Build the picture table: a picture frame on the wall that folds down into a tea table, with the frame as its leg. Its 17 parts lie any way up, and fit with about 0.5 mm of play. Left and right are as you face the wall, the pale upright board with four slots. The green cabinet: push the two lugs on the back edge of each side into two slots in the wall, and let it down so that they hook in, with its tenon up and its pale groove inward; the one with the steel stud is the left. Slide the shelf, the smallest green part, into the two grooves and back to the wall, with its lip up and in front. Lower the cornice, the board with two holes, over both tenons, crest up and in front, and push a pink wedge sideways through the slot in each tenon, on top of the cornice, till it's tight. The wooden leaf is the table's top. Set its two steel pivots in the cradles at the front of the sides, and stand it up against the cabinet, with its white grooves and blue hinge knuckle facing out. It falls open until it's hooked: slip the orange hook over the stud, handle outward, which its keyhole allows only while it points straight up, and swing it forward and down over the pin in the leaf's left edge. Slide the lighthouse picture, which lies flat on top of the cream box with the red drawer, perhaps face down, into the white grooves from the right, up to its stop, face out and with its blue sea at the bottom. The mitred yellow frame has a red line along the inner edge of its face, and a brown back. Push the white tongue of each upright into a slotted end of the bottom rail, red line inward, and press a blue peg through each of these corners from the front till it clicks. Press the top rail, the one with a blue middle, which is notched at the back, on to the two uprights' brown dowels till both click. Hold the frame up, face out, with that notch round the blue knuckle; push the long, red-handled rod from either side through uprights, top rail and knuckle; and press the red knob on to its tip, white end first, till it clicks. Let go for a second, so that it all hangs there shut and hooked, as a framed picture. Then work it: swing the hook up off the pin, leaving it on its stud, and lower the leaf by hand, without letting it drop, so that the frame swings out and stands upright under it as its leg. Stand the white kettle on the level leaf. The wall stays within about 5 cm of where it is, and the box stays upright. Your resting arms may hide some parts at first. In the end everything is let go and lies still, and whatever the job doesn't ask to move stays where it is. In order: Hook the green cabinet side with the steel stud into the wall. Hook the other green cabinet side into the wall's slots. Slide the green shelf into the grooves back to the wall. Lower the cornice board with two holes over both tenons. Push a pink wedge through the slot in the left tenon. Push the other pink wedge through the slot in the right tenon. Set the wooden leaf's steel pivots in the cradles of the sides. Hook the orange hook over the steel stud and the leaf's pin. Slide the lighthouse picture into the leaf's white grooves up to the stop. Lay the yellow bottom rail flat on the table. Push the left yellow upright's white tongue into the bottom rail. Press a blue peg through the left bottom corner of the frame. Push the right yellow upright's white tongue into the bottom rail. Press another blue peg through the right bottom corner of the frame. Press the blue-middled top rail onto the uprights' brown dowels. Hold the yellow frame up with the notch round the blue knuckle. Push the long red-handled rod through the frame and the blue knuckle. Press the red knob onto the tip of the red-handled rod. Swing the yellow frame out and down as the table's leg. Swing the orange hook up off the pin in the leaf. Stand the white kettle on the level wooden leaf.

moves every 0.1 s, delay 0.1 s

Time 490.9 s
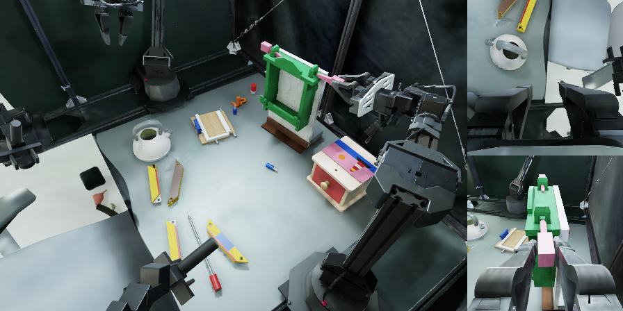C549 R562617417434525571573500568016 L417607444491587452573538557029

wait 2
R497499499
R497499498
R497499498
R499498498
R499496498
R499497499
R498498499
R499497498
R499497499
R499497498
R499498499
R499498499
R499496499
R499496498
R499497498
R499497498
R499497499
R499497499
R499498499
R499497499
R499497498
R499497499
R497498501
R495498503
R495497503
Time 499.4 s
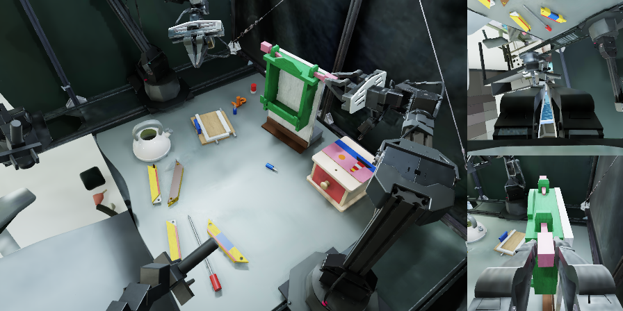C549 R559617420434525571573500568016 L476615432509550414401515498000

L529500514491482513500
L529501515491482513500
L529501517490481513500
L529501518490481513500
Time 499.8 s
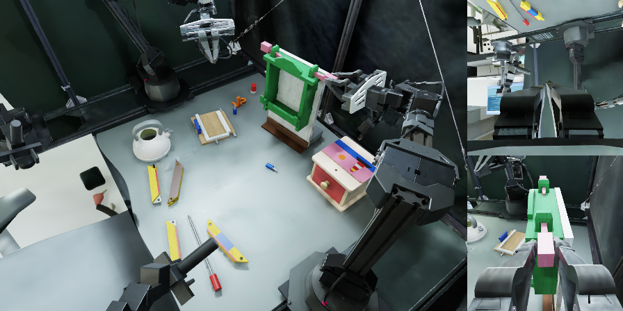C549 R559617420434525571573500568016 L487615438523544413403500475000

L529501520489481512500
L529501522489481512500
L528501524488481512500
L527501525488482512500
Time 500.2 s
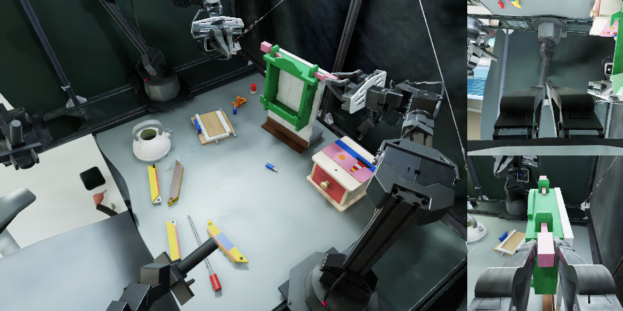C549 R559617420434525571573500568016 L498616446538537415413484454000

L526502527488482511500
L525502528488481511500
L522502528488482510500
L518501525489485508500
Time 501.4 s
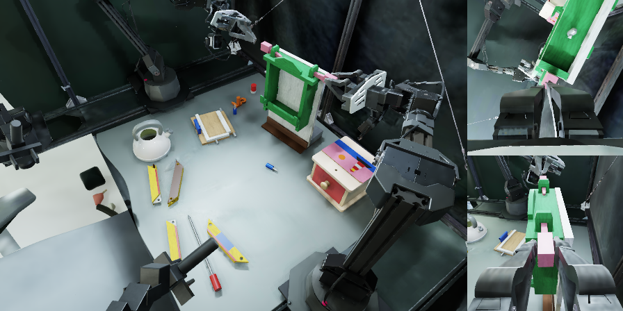C549 R559617420434525571573500568016 L513617466564528428442456432000

L502501506495496503500
L502501506495496503500
L501501503496497503500
L500501501497499502500
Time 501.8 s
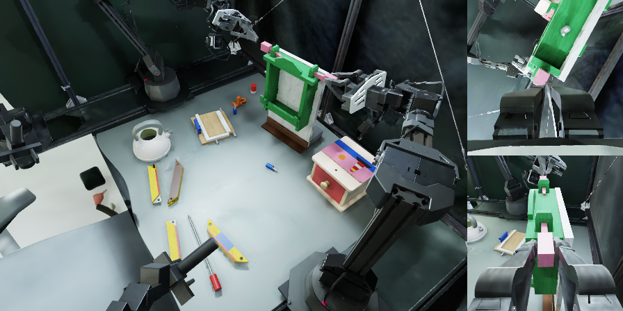C549 R559617420434525571573500568016 L515617468566527430446453430000

L498501499497500502500
L498501499497500502500
L498500499
L498500498
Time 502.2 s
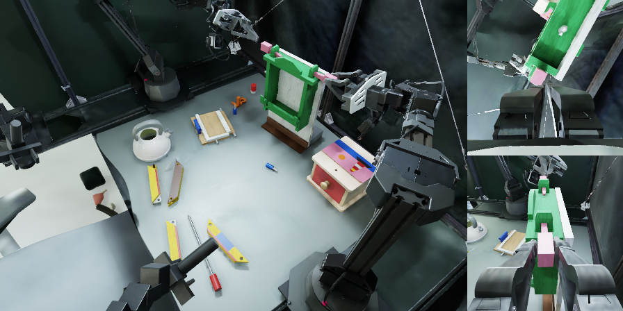C549 R559617420434525571573500568016 L515617468566527430447452430000

L498500498
L498500498
L498500498
L498500498
L498500498
L498500498
L498499498
L498499498
L502499494
L506500490
L507498487
L505495486
L504495488
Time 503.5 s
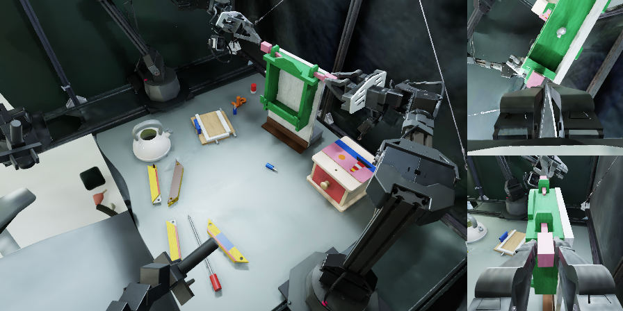C549 R559617420434525571573500568016 L517619466567528431448451430000

L504495489
L503494490
L503494490
L503494490
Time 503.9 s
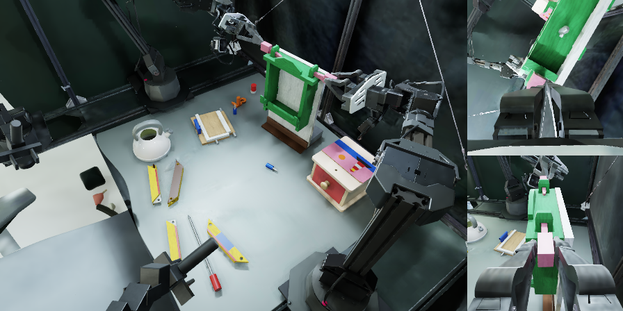C549 R559617420434525571573500568015 L519619465567528431448451430000

L501495491
L499494493
L498494494
L498494494
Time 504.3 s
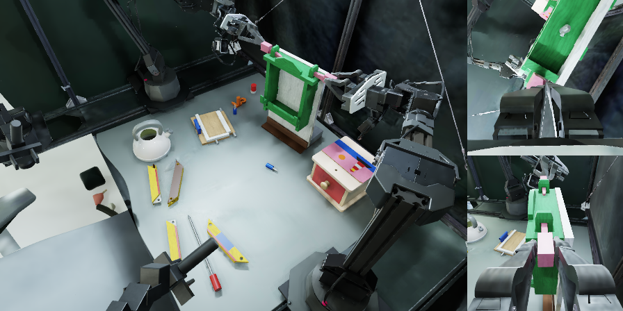C549 R558617420434525571573500568015 L520619464567528431448451430000

L498494495
L498494494
L498494494
L498494494
L497493494
L497494494
L497494494
L497494494
L497494494
L497494494
L497494494
R498501503 L498494493
R495502505 L499496493499501499500
R495502508 L500497493
R494502509 L500498493500501500500
R493503508499500500490 L500498493
R494503508 L500499492500502501500
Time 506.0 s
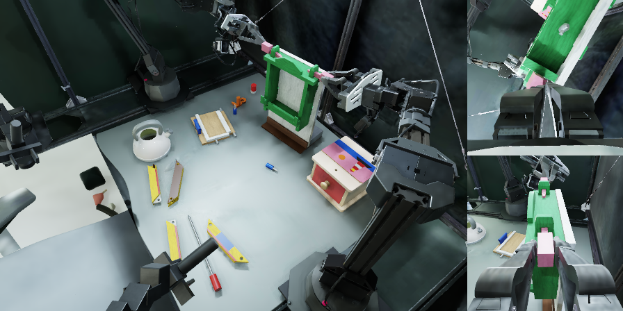C549 R557617422434525571574500568015 L521619464567528432449452429000

R493502506 L499499491
R491502506 L499498491
R489501506 L499498491
R488501506 L498498491
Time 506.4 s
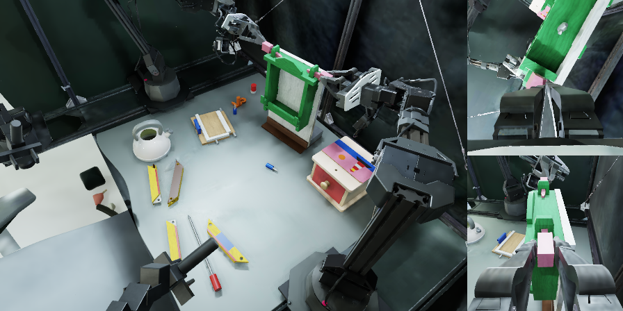C549 R556617423435526572574499567016 L521619464568529432449452429000

R488501506 L498498491
R489501505 L498498491
R489500505 L498498491
R490500505 L497498490
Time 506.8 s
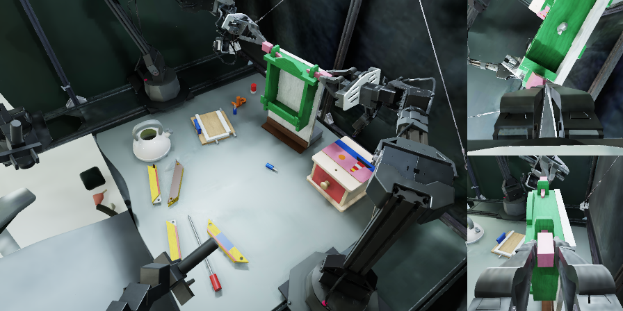C549 R556617423435526572574499567016 L521619464568529432449452429000

R489501505 L498499491
R490501504 L497499490
R490501504 L498498491
R490500504 L498498491
R490502504 L498499491
R490501505 L498498490
R490501505 L498498491
R490500504 L498498491
R490501504 L497498490
R490501504 L498498491
R490501504 L498499491
R490500504 L497499490
R491501505 L498498491
R490501504 L498499490
R489501504 L498499491
R490501504 L498499491
R490501504 L498498491
R496501502500500500490 L499499494499501500500
R500500500 L501501497500501500500
R501501501500500500534 L501501497
R499501501500500500534 L501501497
R501502501499500500526 L501501496
R503503500499501499507 L500500496
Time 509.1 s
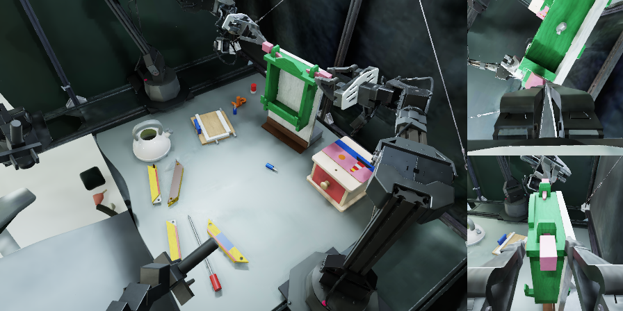C549 R554617423435525571574500568047 L522619464568529432449452429000

R505502500 L500500496
R505503501 L500500496
R504503500 L500500496
R505502500 L500500496
R505503500 L500500497
R504502500 L500500496
R505502500 L500500496
R505503500 L500500497
R504502500 L500500496
R508501495 L500500497
R511500492 L500500496
R515499490 L500500496
R514501492 L500500496
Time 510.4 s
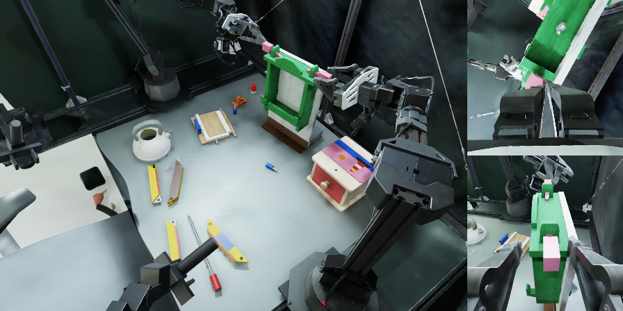C549 R555616422434525571573499568048 L522619464568529432449452429000

R514501493 L500500496
R512503492 L500500496
R513503492 L500501496
R513503491 L500500496
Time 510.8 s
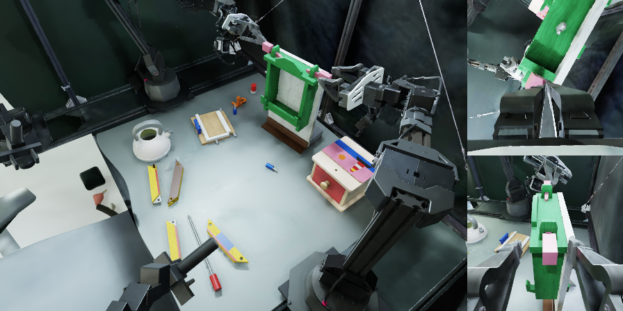C549 R557615420434525571573498568048 L522619464568529432449452429000

R514504491 L500500496
R512505493 L500501496
R510506495 L500500496
R507507496 L500500496
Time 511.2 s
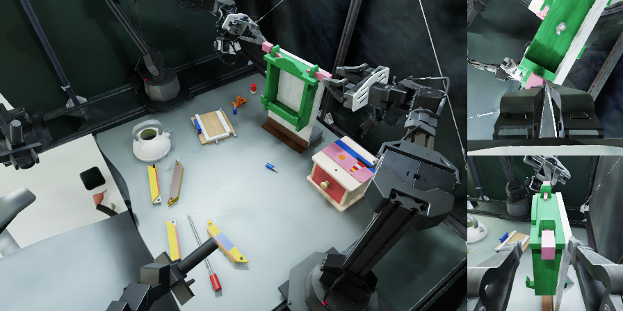C549 R559614418434525571573498568048 L522619464568529432449452429000

R506508497 L500500496
R506507497 L500500496
R507508497 L500500496
R508507497 L500500496
R507507497 L500500496
R506505498 L500500496
R505504499 L500500496
